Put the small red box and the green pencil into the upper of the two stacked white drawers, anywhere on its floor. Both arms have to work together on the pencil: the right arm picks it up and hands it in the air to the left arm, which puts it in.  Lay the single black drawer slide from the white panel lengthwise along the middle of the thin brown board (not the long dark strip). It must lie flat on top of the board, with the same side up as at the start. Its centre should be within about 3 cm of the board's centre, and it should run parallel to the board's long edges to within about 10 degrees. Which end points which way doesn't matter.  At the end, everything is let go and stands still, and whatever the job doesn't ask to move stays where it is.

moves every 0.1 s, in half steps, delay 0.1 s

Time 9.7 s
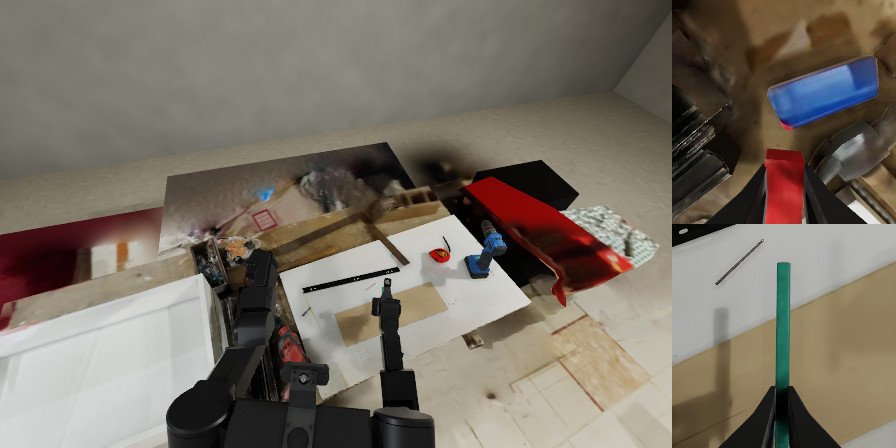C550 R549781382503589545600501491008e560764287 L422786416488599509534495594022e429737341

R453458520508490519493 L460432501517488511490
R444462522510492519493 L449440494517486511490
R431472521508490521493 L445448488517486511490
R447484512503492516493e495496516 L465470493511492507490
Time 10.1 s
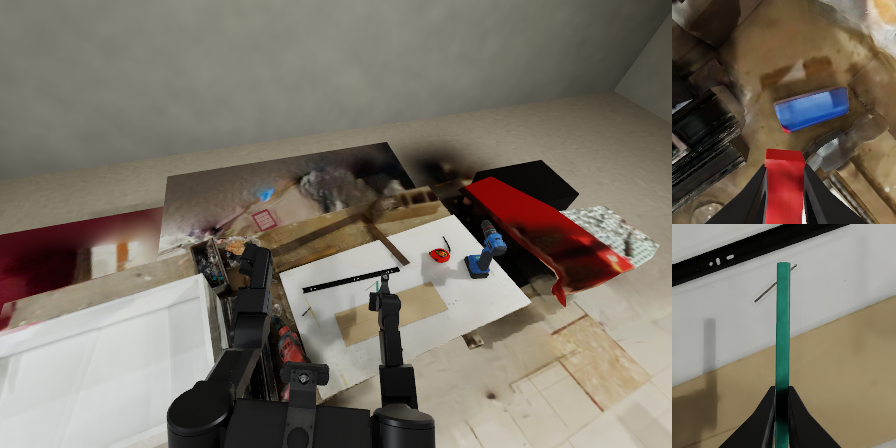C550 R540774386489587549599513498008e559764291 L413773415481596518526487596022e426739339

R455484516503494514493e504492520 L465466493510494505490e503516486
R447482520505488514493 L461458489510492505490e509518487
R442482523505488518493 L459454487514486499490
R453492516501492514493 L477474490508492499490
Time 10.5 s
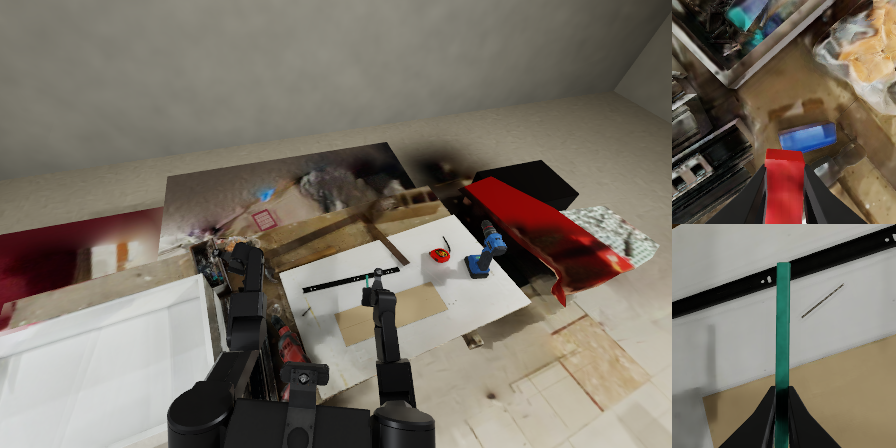C550 R533770389480583552598522503008e558763294 L405764415474594524523482596022e424740338

R447498514499490516493e496492520 L469472488506492500490
R443496516499488518493e502488524 L453464484504490502490e548508500
R446492522499486514493 L457454485506488496490e567500507
R469498516499492512493 L500470496507494487490
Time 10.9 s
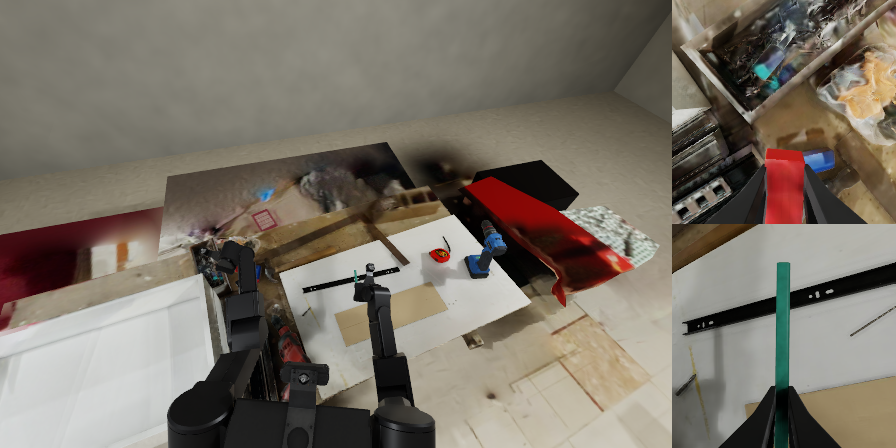C550 R523767393466579552594533511008e557762298 L395757411468592524518481596022e426741337

R465500515497490512493 L496456502507496489490
R449500514495486518493e500486526 L469448492501494492490e556466528
R440492525498486520493e499482536 L463440491503492490490e563452539
R463496517499490508493 L490454503507496487490
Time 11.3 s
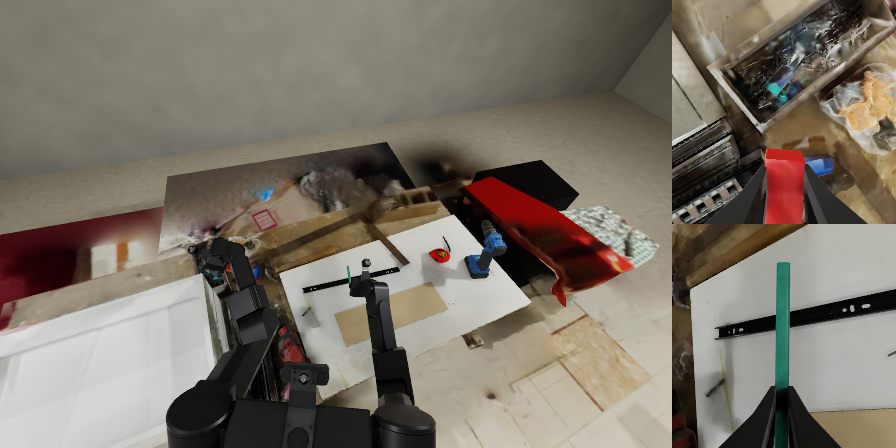C550 R515764396454574549589543518008e557759302 L389748409469592523515481597022e435738340

R469500516495490508493 L488462495501496490490
R453498520495486514493 L475464482495496492490e539448531
R444490528495484516493e495474544 L469448484499494486490e541426543
R453490520497488514493e501478534 L490452497503496488490
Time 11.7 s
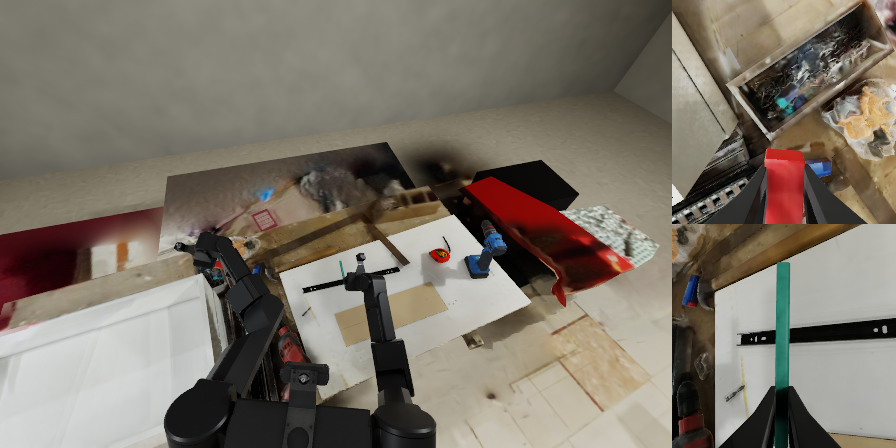C550 R507760402442569544581552526008e556756309 L381738406472594520511482598022e441729347

R462494521494490506493 L487462491501498490490
R458492525493490511493 L474472474493500490490e520442527
R446482534493488515493 L463460467495494486490e519418535
R448482522497490512493e489472539 L483456487503496488490
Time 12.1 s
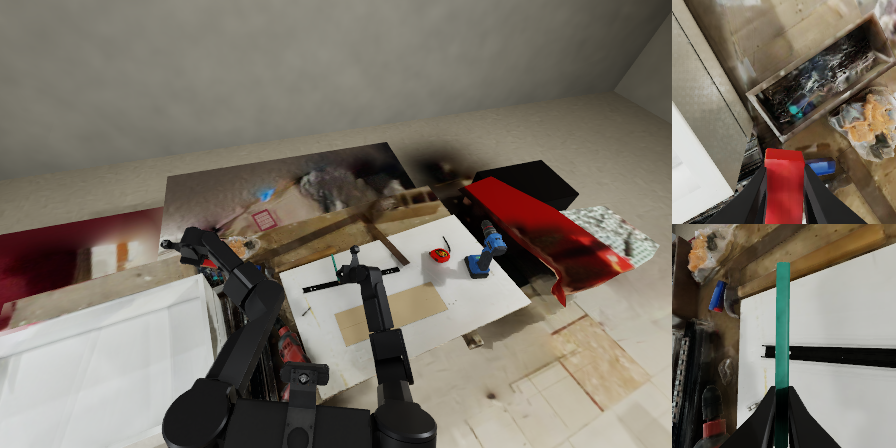C550 R500757407435566539576556531008e556751316 L375731401476596516509486599022e444719352

R454486522495492508493e493470539 L482472477499498492490
R458490523494490504493 L470492454491498493490e505456514
R459480537492492507493 L457484441493494488490e501440518
R460482523494494506493 L471472466503494490490
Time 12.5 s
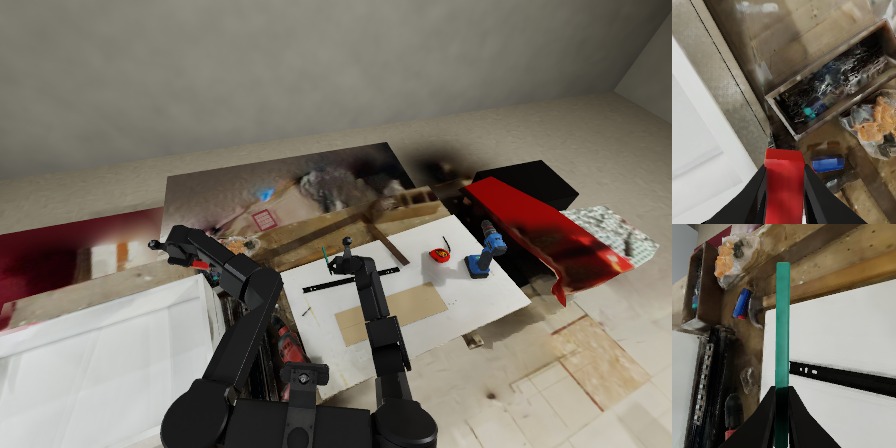C550 R494752413431563535572560534008e553745324 L370726394480597511509490599022e446709356

R455484517496496506493 L473488460502494494490
R459490515494496506493e490470529 L478512444496498494490e504476506
R455490519492494507493e491462535 L468516426494496494490e502472506
R471488516 L482506451501494492490
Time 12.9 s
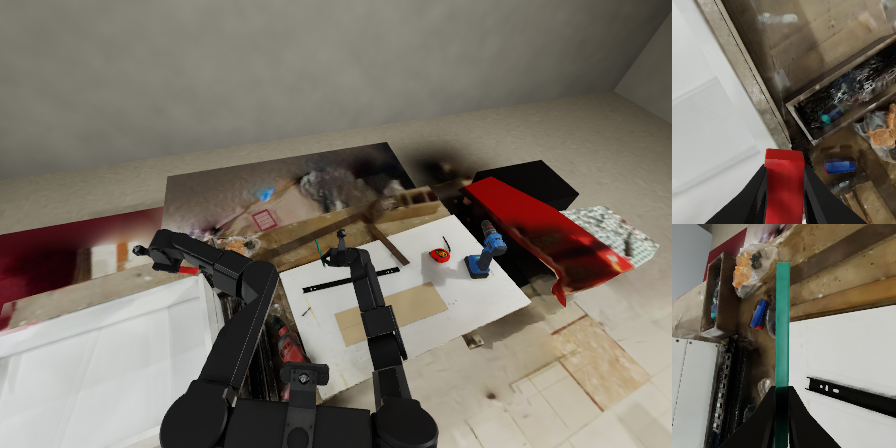C550 R486747417427561532569563536008e551739330 L364726385482598510508492599022e445703357

R479492512 L480504451500494496490
R474500506 L482520443e502476506
R470502504494498504493 L476532426496494496490e500474506
R474496504e497482514 L490522449501492492490
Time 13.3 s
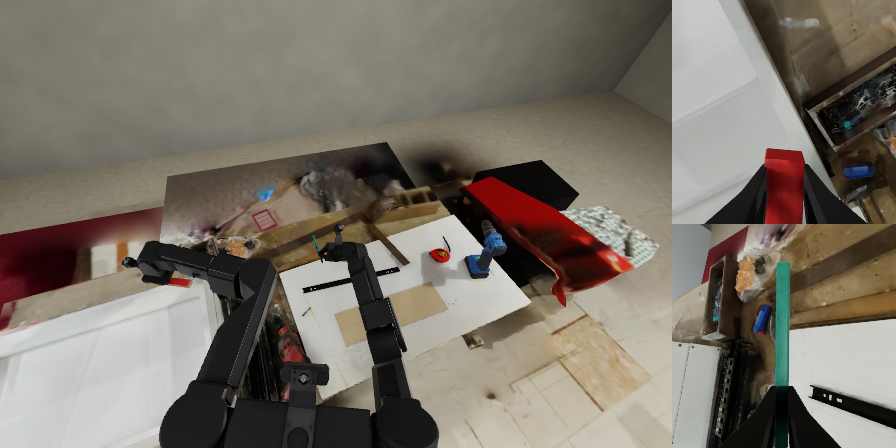C550 R485745420427561532569564535008e550735334 L360728374483598508507493599022e445701358

R478492504e501480514 L488524455500494496490
R486500503 L488536451e498482504
R497504508 L485550435498494498490e494480504
R494508504 L494536450499492492490
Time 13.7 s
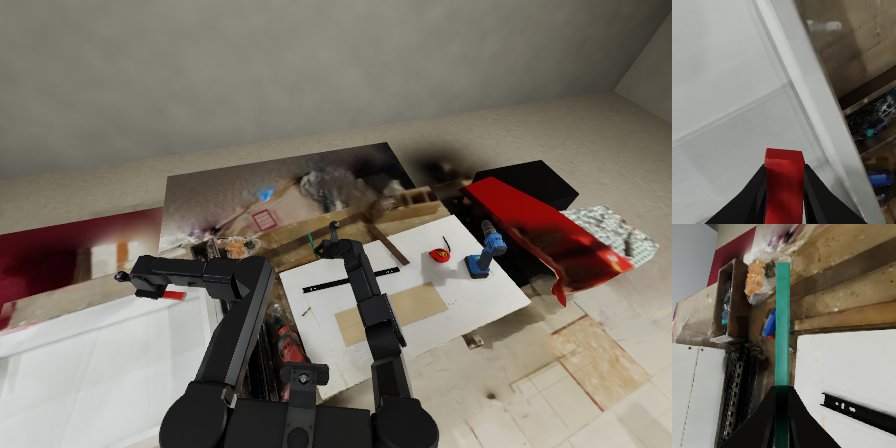C550 R482742421426559532567565536008e549732336 L356734365482598507506494600022e444699359

R490504505 L495536464500494496490
R486502503 L493552466e492492503
R482498505 L495570456498496496490e490498501
R480498502e499484512 L503554464499494492490
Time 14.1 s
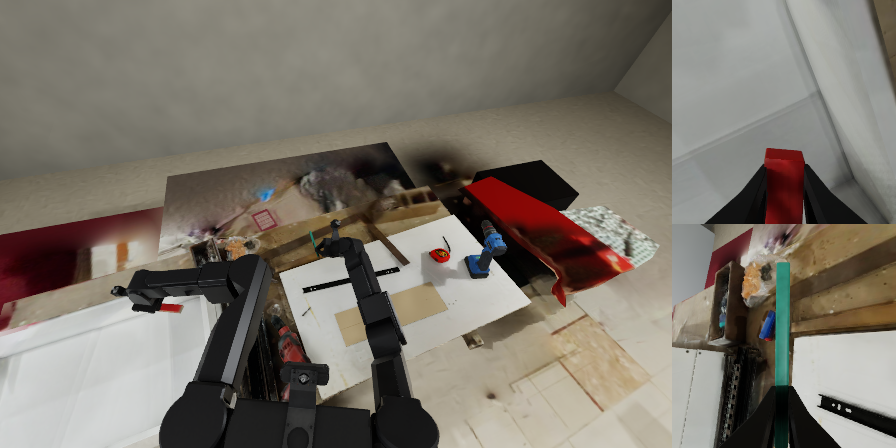C550 R482742422427560532568564535008e549730337 L354742358483598506504495600022e442698359

R476500500e497482512 L500550480
R484502503 L501566486498498498490
R492502507 L502586478496496494490e493536492
R487498507 L503588486e491538491
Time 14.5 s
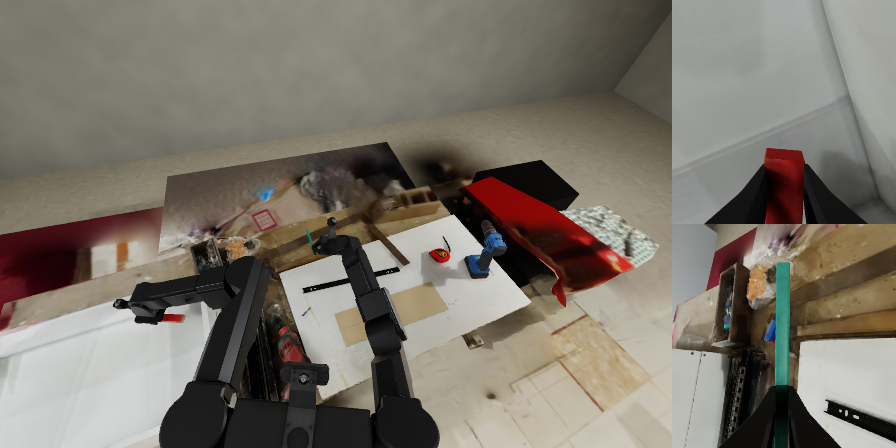C550 R480740423426560532568564536008e549727339 L353752353482598505501495600022e441701358

R479496508496498502493 L504580500
R471492508 L508570503
R469490508 L508560501
R471492508 L504534502500500498517
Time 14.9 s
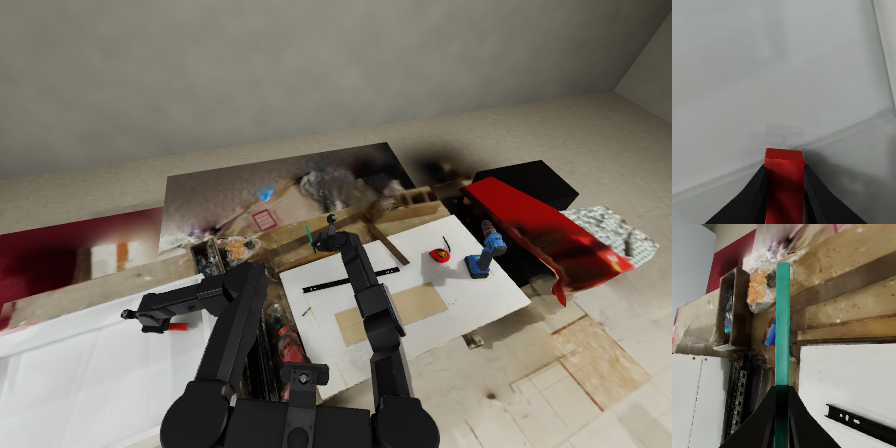C550 R478738426426559532567565535008e547724341 L353763353483598505500495600022e440707357

R475494508 L504520502500502498517
R472494506 L504496502500502498516
R470492506e489472515 L504478502
R470492506496500502493e489472515 L502450504
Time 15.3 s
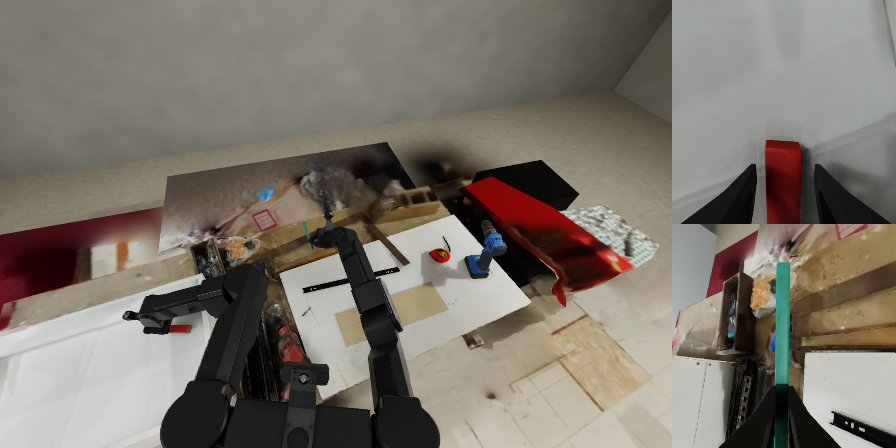C550 R474735428425558531566566535008e545720343 L354763353484599505501495600038e440706357

R481496508 L500424506
R484502503 L501428512
R478504500 L503434508
R474500500 L506434504
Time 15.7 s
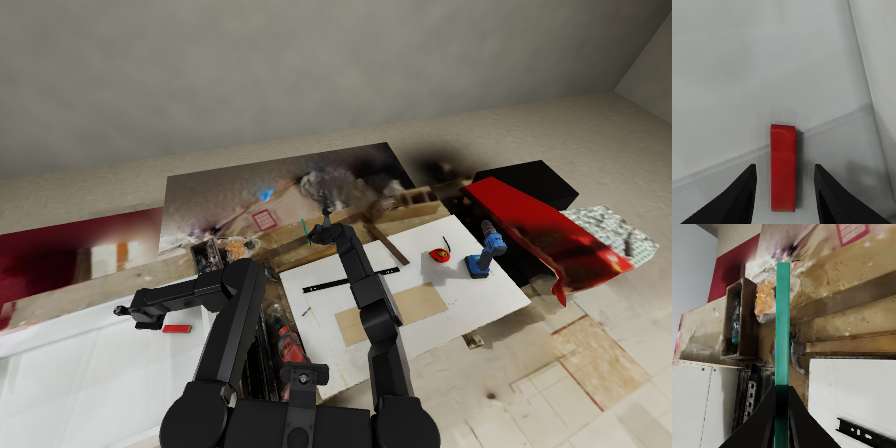C550 R474733430426559532568565534008e544716345 L353751352484599504500496600038e439700359

R474496502 L505428510
R478498502 L505446514
R482502499 L509460511e509450507
R482506497e496486506 L511466509e508446505
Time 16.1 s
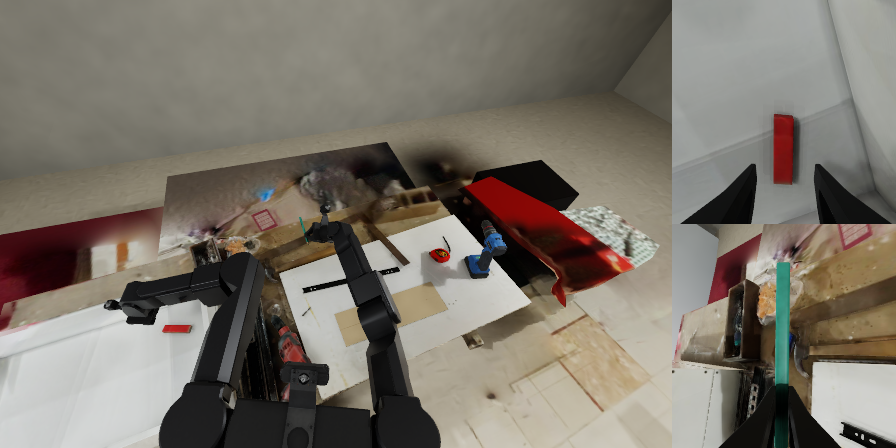C550 R472732431426559532568565534008e542714347 L352740351483598502500498600038e439694360

R482504497e496484506 L513464517506502498500
R490504501 L513478511
R496504502 L511484507
R496508500 L509478511e506460502
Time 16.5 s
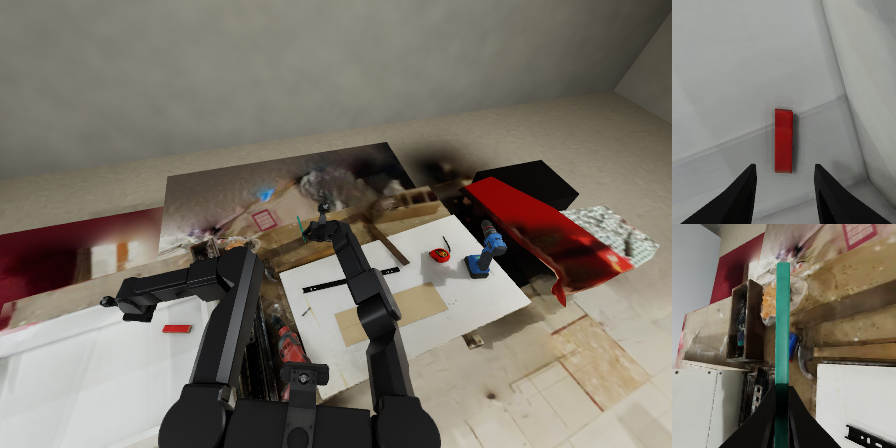C550 R470731432426559532567566535008e542712347 L352736352484599504499496600038e439688360

R492508499 L507476513e506452502
R492506499 L511480517506502496500
R488504499 L513492509
R488504497 L511496507
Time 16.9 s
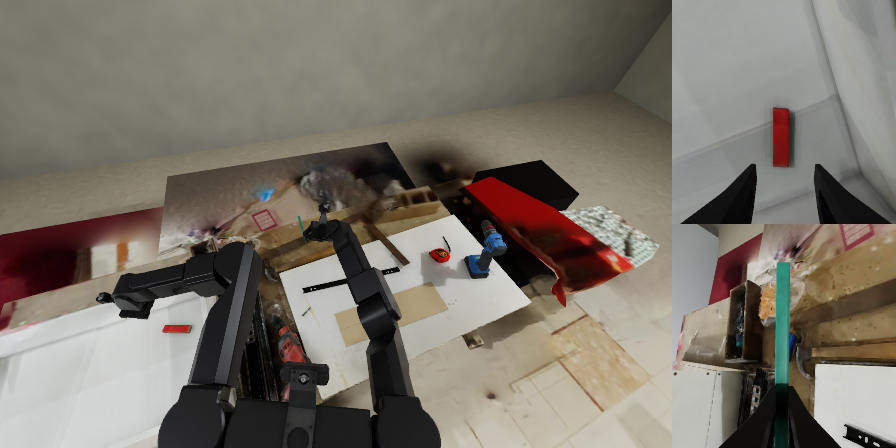C550 R471731432426559532567566534008e542711348 L352731352483598505500495600038e439682361

R486504495e498490504 L509496509
R485506493e500492502 L507498510e506480500
R496506496 L507498508e506482500
R498504500 L511500511
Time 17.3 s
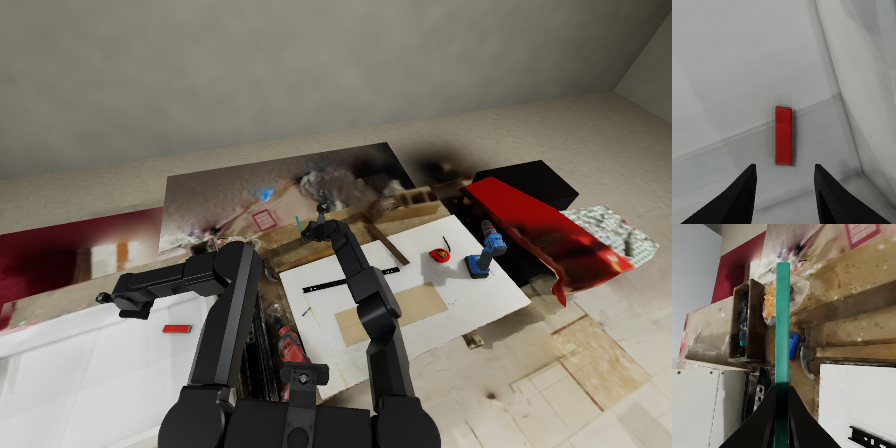C550 R469731432425559531566566535008e542710348 L352730352483598504500496600038e439681361

L506502506
R500504500 L504504506
L504502504
L502500504
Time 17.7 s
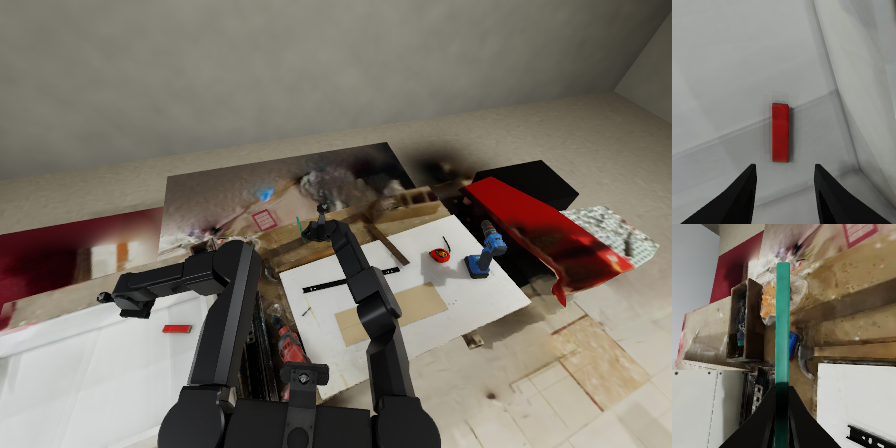C550 R469731432426560531567566534008e542710348 L353731353484599505500495600038e439680361

hold
hold
hold
hold
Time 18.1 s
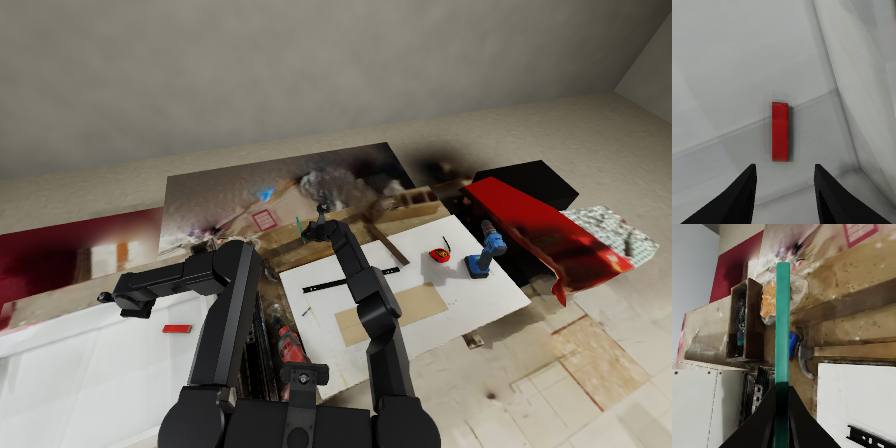C550 R469731432426559531567566534008e542710348 L353730353484599505500495600038e440679361

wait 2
L518498525504508498500
L534496552510514495500
L534496552510514495500
L534496552512514495500
L534498552512514493500e518472497
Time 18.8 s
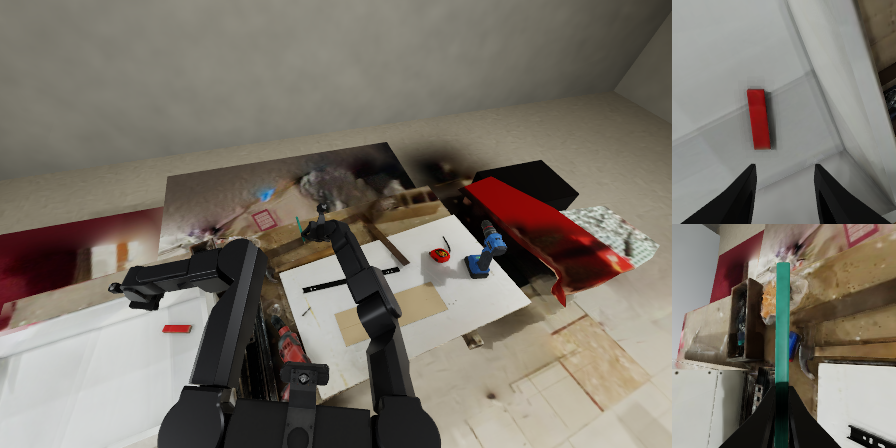C550 R469731432426559531567566534008e542710348 L359730361488599511509490599038e444676360

L543496563513518491500e522466494
L532494550510514493500
L529496544508512495500
L536500551508514495500
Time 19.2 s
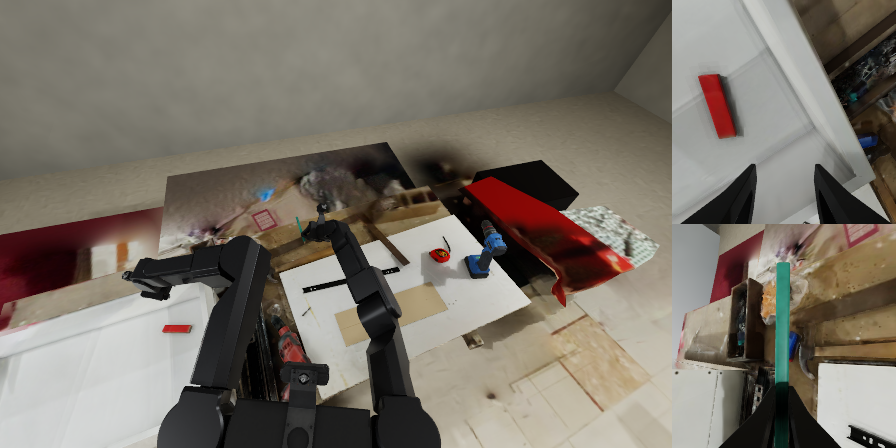C550 R469731432426559531567566534008e542710348 L366729371494598518518483597038e448672360

L545498565512520493500
L534496552510516495500e512472495
L530496546508512495500e508470495
L538494549507514491500
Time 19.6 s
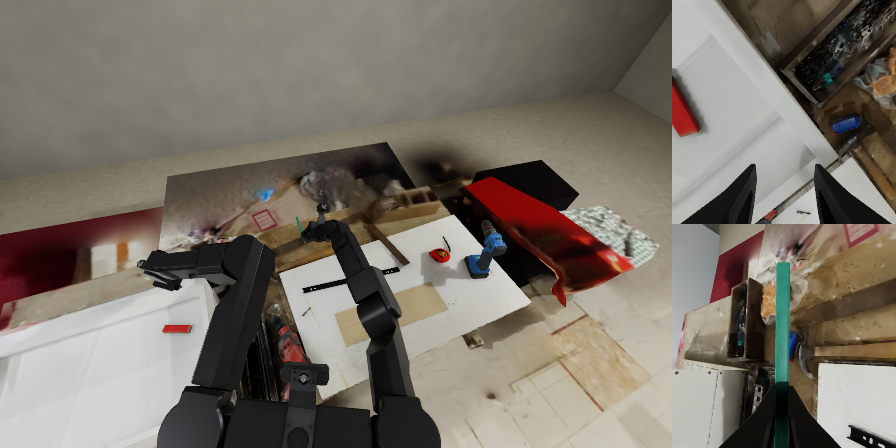C550 R469731432426559531567566534008e542710348 L374729381500597524528477593038e451670359

L543498561510518493500
L534500546506514496500
L536496547508514495500
L538496553508516495500e506488498
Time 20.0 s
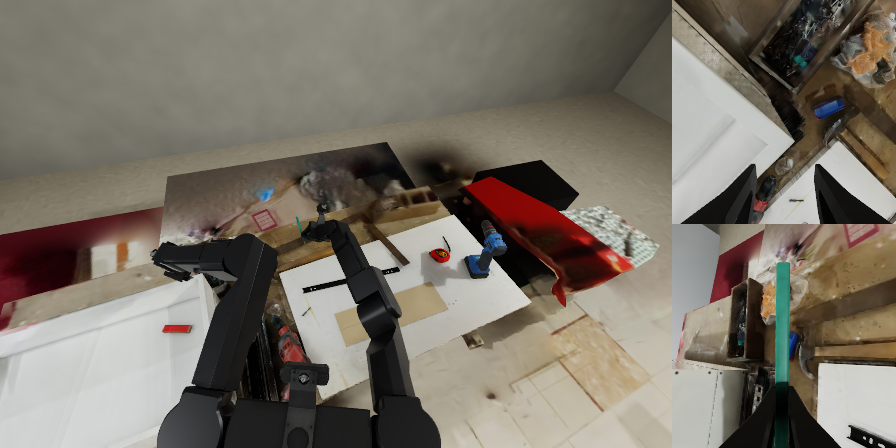C550 R469731432426559531567566534008e542710348 L380729390505596527536473589038e453667358

L549496564510520493500e510490497
L538494549506514496500
L533496544504514496500
L542498547506516496500
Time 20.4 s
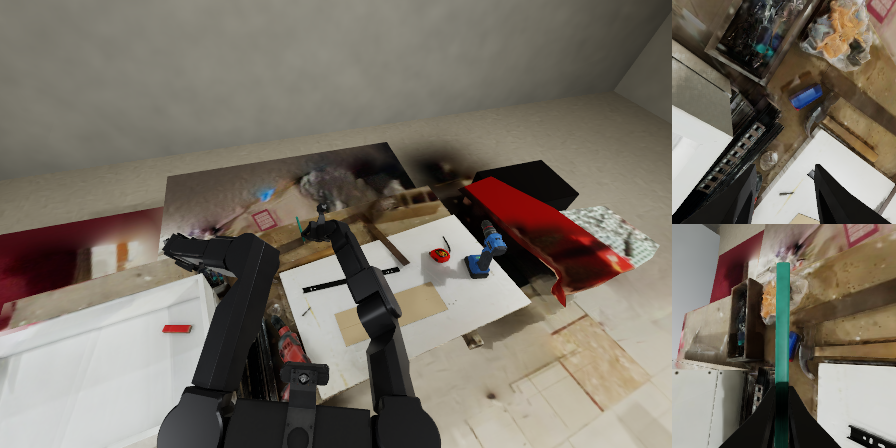C550 R469731432426559531567566534008e542710348 L388728400512595531544468584038e455666358

L551500558508520495500
L537502543504514496500
L539502543504516496500
L544504545504518496500
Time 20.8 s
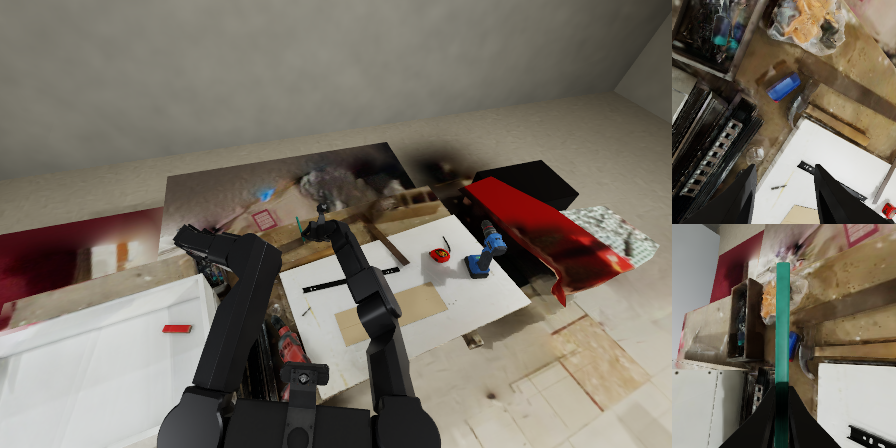C550 R469731432426559531567566534008e542710348 L396726409517593532552464577038e456666357

L554506554506520494500
L541510539504514496500
L543514535502516494500
L549516536502518494500
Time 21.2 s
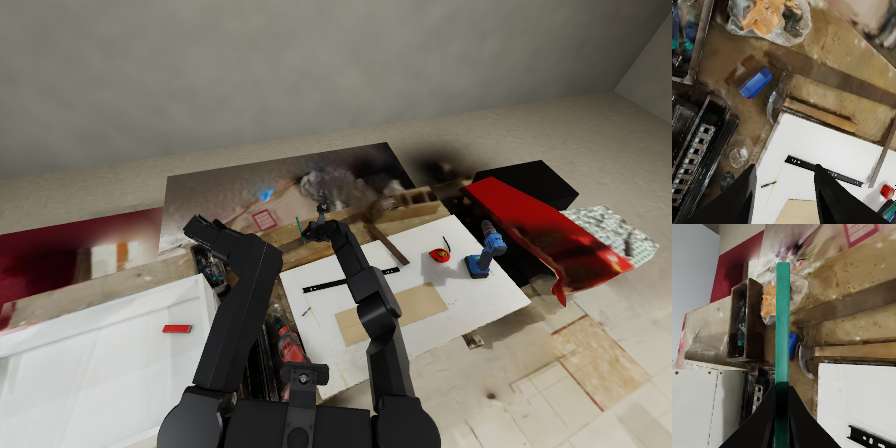C550 R469731432426559531567566534008e542710348 L405724418524591533560459569038e457666357

L558516546506522494500
L541516531504514494500
L544516527501514492500e504530504
L552514530503518492500e504534504
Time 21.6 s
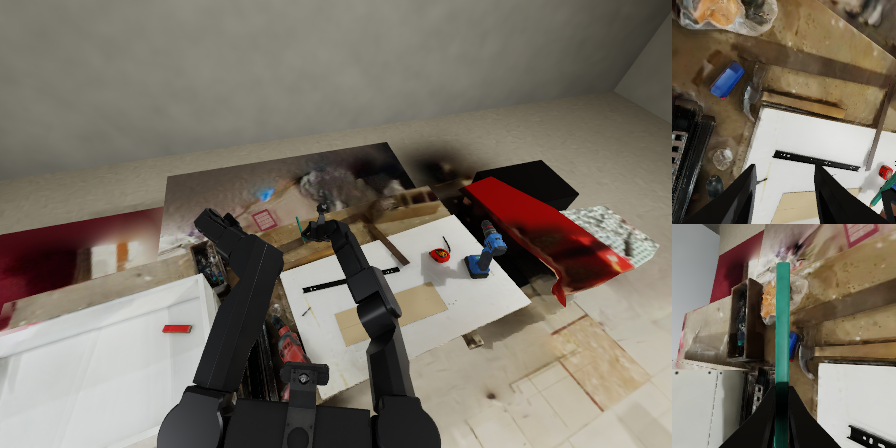C550 R469731432426559531567566534008e542710348 L415723426533588534565452559038e458668357

L559516538506524496500
L540510527504516496500
L542508525506514494500
L554512526507516489500
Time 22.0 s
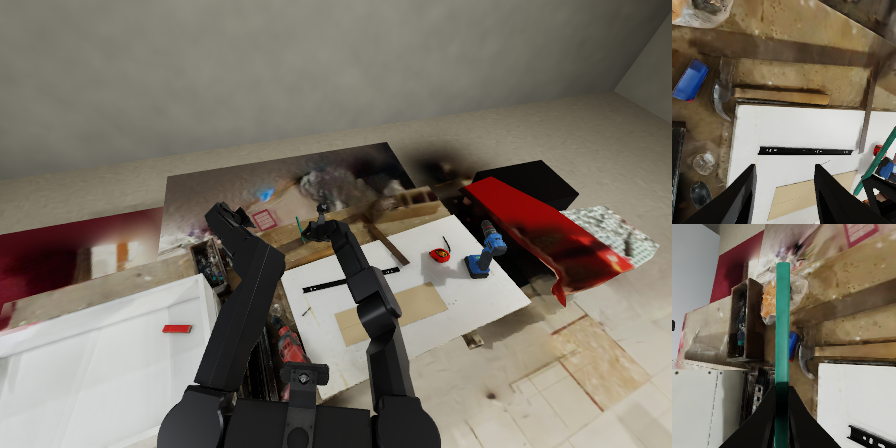C550 R469731432426559531567566534008e542710348 L424723431539586533570449549038e458671357

L564514527507520487500
L568516527509522485500
L568514527509522485500e498544504
L556516520505518488500e498546504
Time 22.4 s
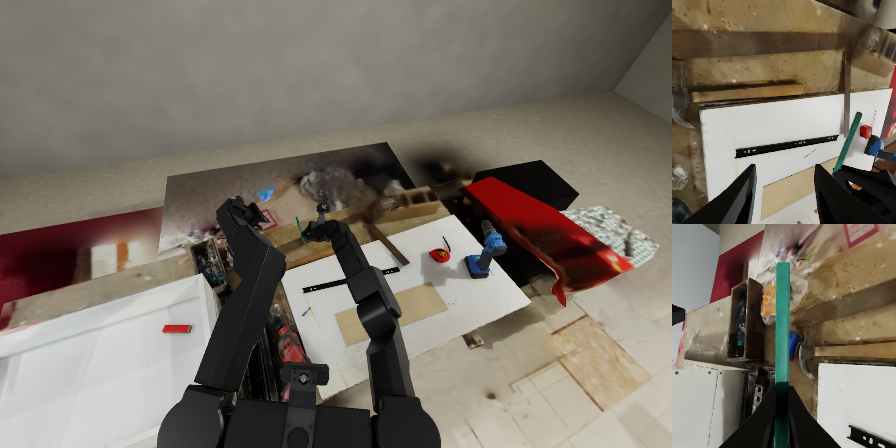C550 R469731432426559531567566534008e542710348 L438721438552579534571439535038e459673357

L537524513504516496500
L537516511506514494500
L531512510506510494500
L523518506501506492500
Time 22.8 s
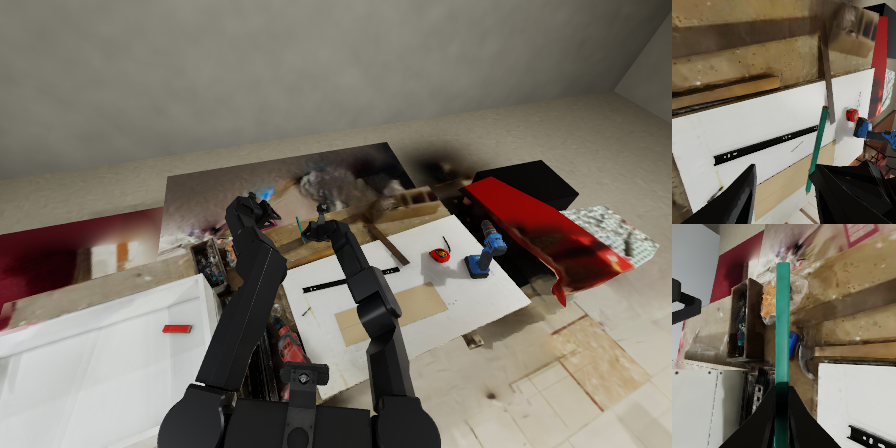C550 R469731432426559531567566534008e542710348 L448720441560574531571433522038e459678358

L518522505499506492500
L520524504502506494500e496536502
L516520505502504494500e498536500
L506528502500504500500
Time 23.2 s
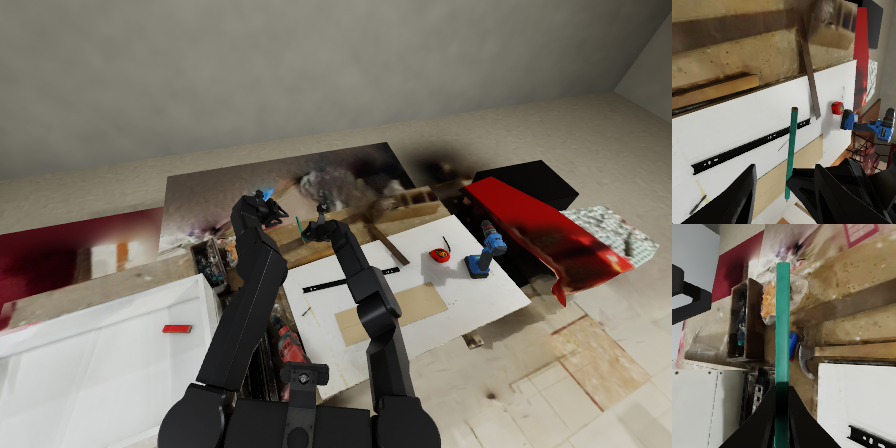C550 R469731432426559531567566534008e542710348 L453720443565569531568428518038e459680358

L518524503500506498500
L520520504502506496500
L518524505
L514530503500502496500
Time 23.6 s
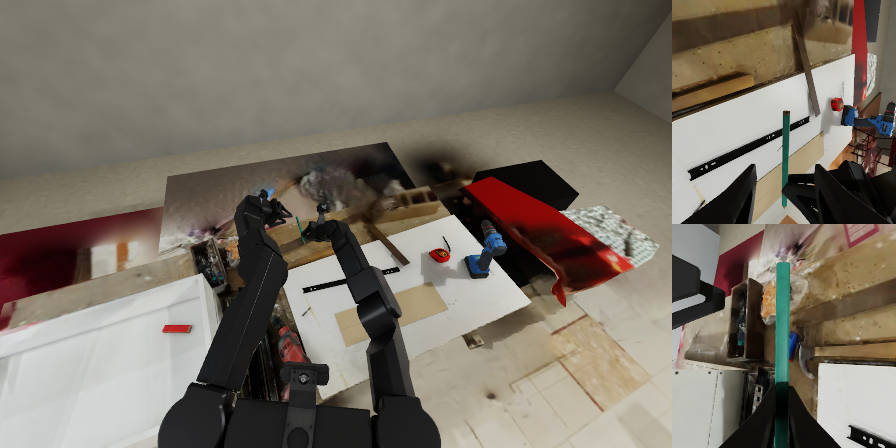C550 R469731432426559531567566534008e542710348 L458721444567568530568427513038e458683358

L514536503
L512538503
L510540503e492542499
L510538503e492542499
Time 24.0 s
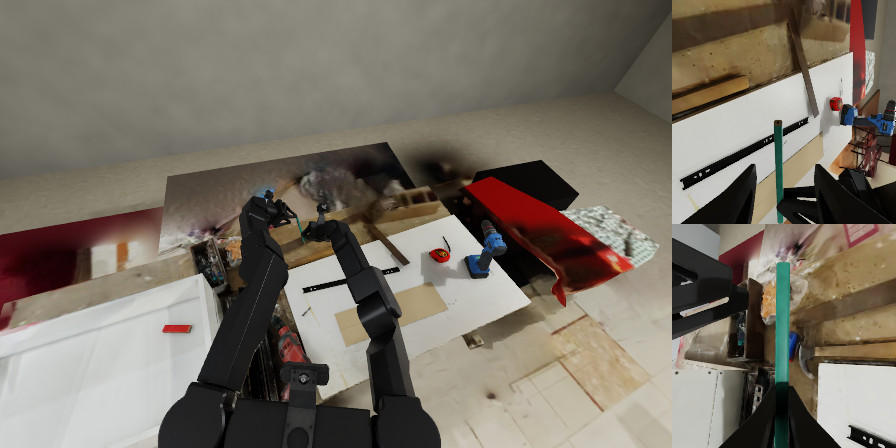C550 R469731432426559531567566534008e542710348 L463723446570565531564424512038e458686358

L498540498496500506500
L502532500
L504526502
L506530500
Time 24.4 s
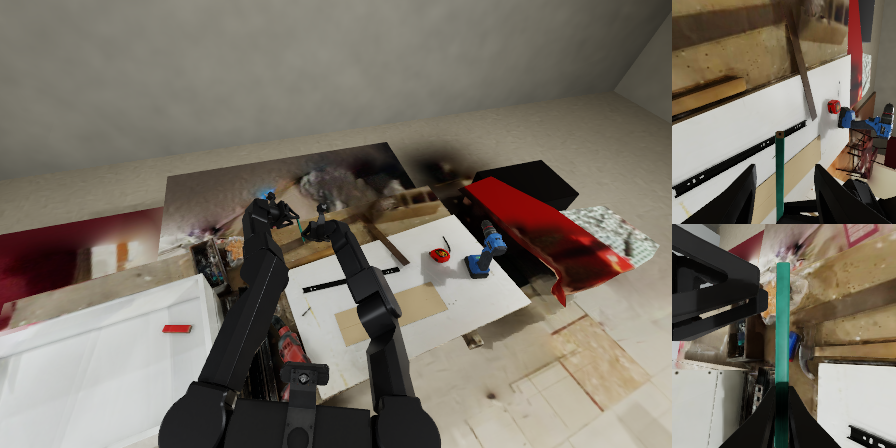C550 R469731432426559531567566534008e542710348 L464725447569566530566426512038e458689358

L502534500
L500536500
L500534500
L496530498
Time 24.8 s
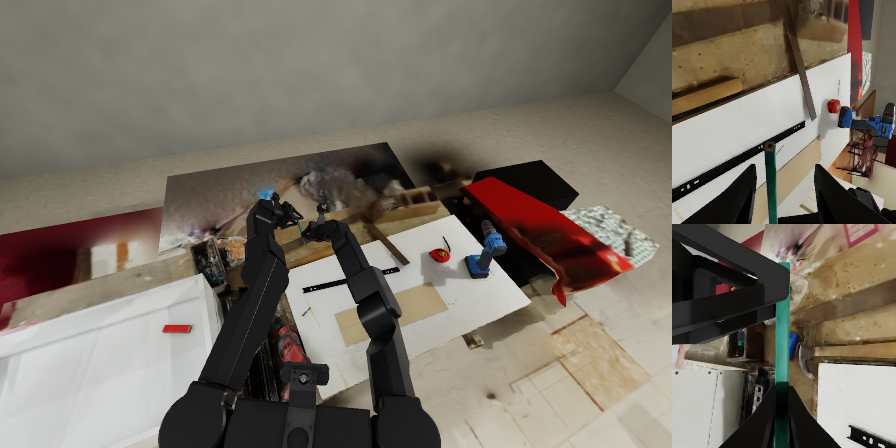C550 R469731432426559531567566534008e542710348 L468728447569566530566426512038e458691357

L490526499
L486522497
L484522497
L480524498
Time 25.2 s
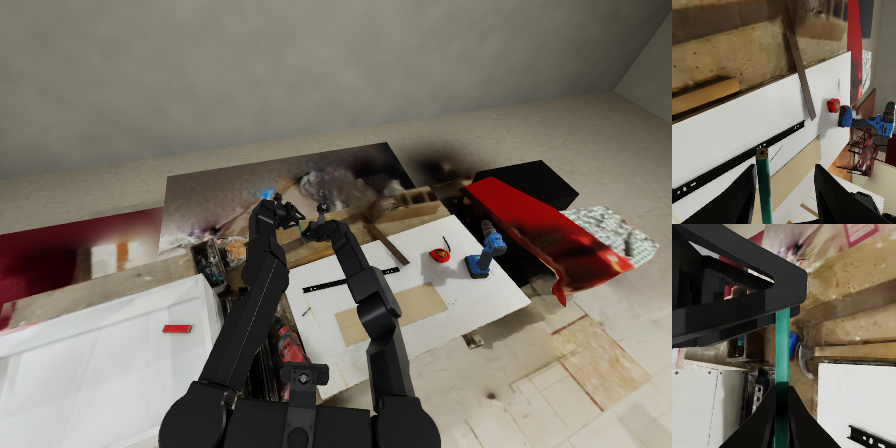C550 R469731432426559531567566534008e542710348 L469728448569566529566425511038e458692357

L480524498
L482520497
L486510499
L494500500
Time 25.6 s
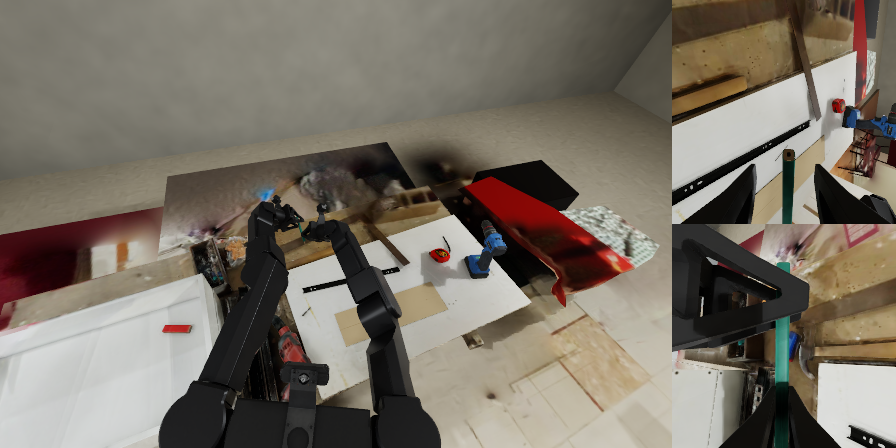C550 R469731432426559531567566534008e542710348 L467731447568567529567426513038e457693357

hold
hold
L498500500500500500463
L498500500500500500463
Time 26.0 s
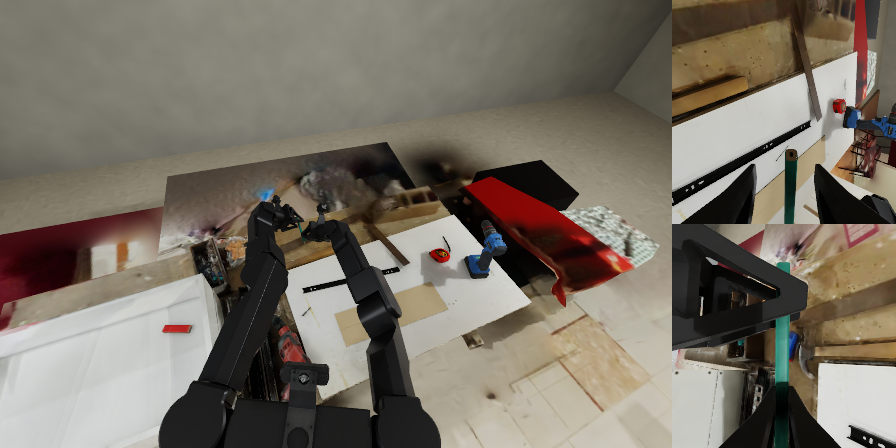C550 R469731432426559531567566534008e542710348 L467731447568567529567427513031e457693357

L498500500500500500477
hold
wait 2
R500500500500502502523
R500500500500502500523
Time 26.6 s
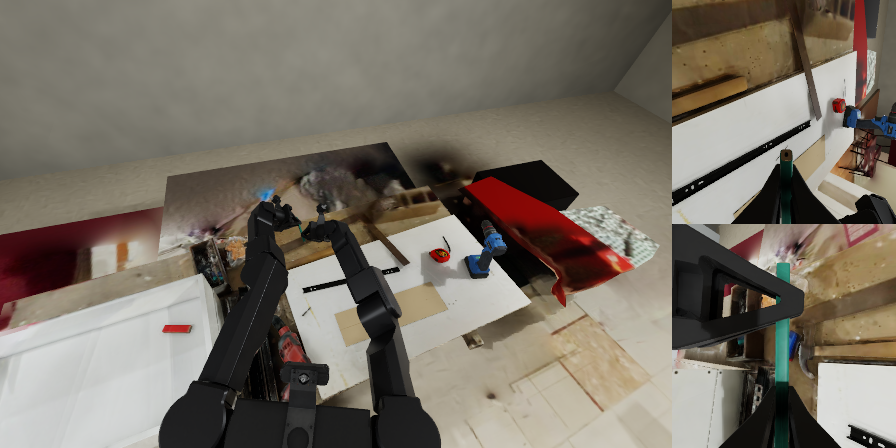C550 R469731432426559531567566534009e542710348 L467731447569567529567426512005e457693357

R498502498500500500519
hold
hold
L504500500
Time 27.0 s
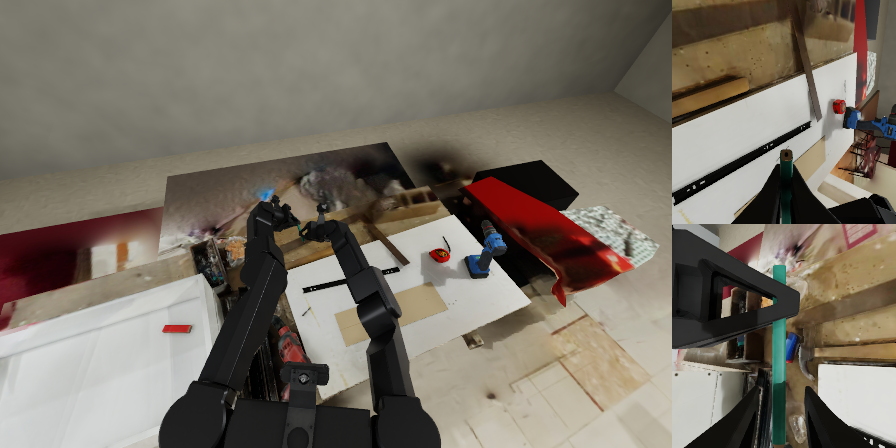C550 R469731432426559531567566534030e543710348 L466731447568567529567427513005e456693358

hold
L504500500
L504500500
L504500500
hold
R518492495 L482502503498498502496
R535484487 L462506507496496506496
R563486485 L438506499497494508496
R585496485 L423506484495492510496
R583502486 L422506478495490512496
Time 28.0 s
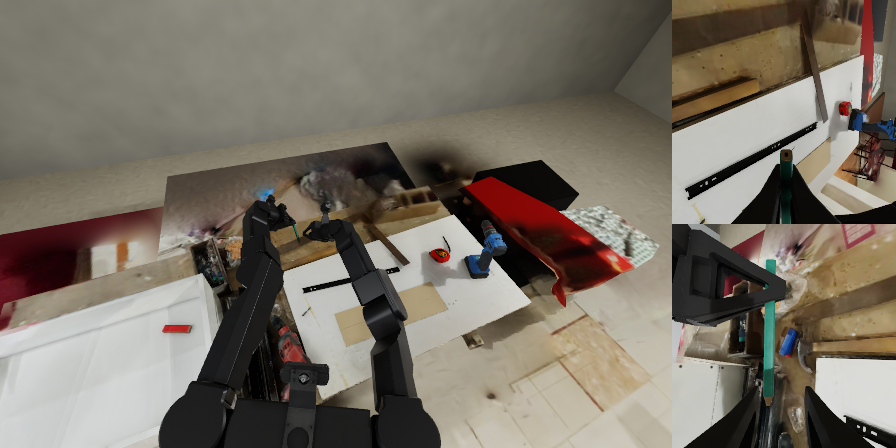C550 R477728429426560531567565535030e549713346 L457733446565571529569430517005e454693358

R577504484 L424496476497488512496
R573504482 L438482473497492510496
R579506484 L442480470497492510496
R561508489 L459484483501494508496
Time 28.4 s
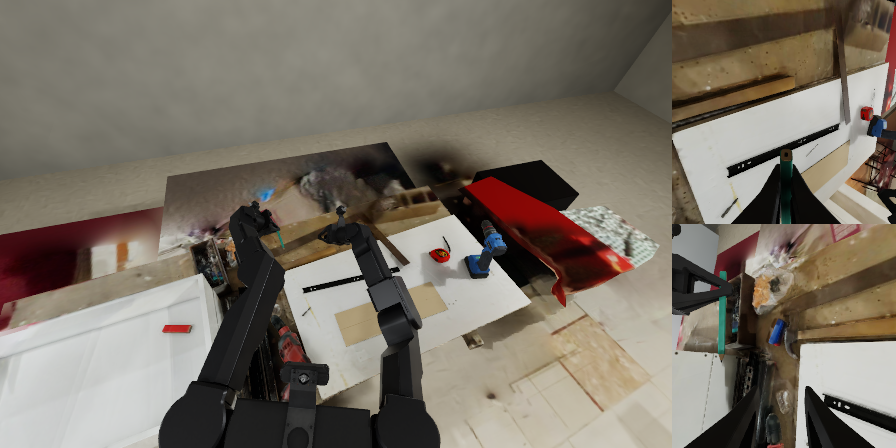C550 R489728426426559531567565535030e559716342 L444735441558576529573435522005e455692358

R559510489498502500505 L456486477499492508496
R561508485500500502505 L454484469497494510496
R579510484 L441482464497490510496
R569514491 L456482477501492508496e504460502
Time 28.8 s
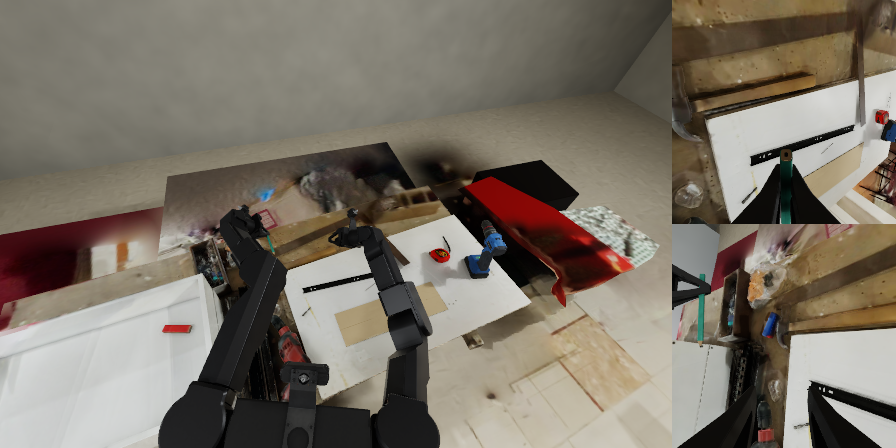C550 R502730423425559531567566536034e567719338 L433735435552580530576441528005e456689358

R565514489 L458484473499492508496e502456502
R561508483 L462476471500492500496
R577512482 L443482462496490506496
R569514491e548492476 L458492471496492504496
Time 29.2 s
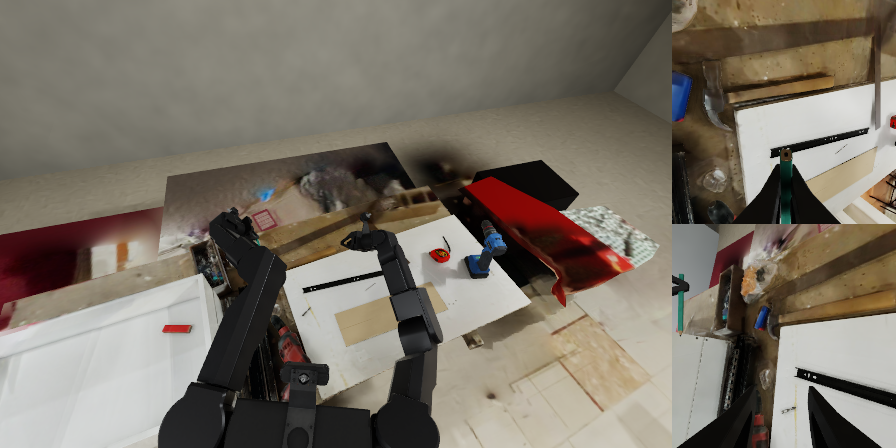C550 R513731420425559531567565536034e575720334 L424734428545584529578447532005e457684358

R565512489e546490476 L456486471498492506496e494464502
R565512483 L449480464497492508496e492456503
R577508480 L439472459498486502496
R561514487 L454484469500488502496
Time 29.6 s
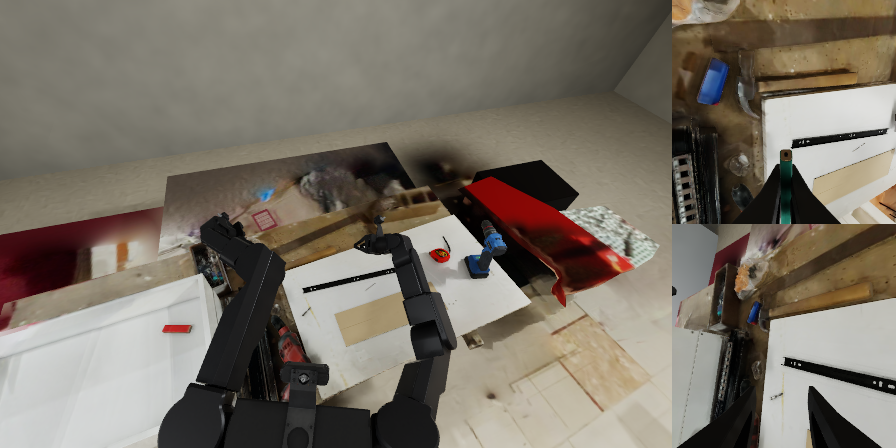C550 R525732418425559531566565536034e583719329 L416733422539587529580452536005e456680358

R563516487 L453492462496488504496
R565510483 L450486456494490506496e490464501
R585514481e550482468 L440480448493488509496e486456501
R573514488498506498500e544478473 L460472471500488500496
